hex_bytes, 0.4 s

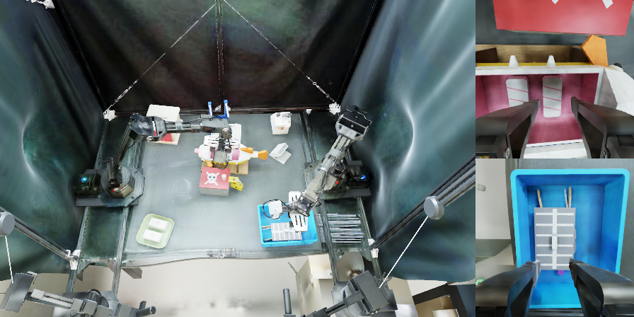R 220 1196 461, -17 99 -1, -6 0 100, 30. L -65 1260 816, -12 99 1, -99 -12 4, 38. Camera 1340, 1 85 53, 100 -1 0

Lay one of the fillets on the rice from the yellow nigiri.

8008008008008008008268027EE88480080080063C
